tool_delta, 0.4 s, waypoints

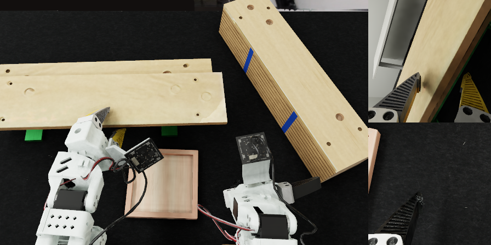R 124 525 138, 1 86 51, 98 -11 18, 110. L -104 459 218, 7 38 92, 36 85 -38, 38. Camera 573, 3 90 43, 100 -3 0

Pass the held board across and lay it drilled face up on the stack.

L503494499502501500499
